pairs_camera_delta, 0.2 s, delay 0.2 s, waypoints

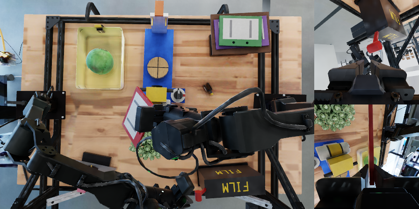R -17 19 460, -63 -17 76, -76 -2 -64, 7. L 96 306 529, 79 38 48, 53 -81 -25, 9. Camera 737, -2 -3 -100

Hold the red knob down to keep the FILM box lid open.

R: position x=+18 y=+29 z=-20 rotation rx=-0.3 ry=-1.1 rz=+1.7 grip=-7 | L: position x=+9 y=+0 z=-4 rotation rx=-4.0 ry=+0.8 rz=-5.0 grip=-1
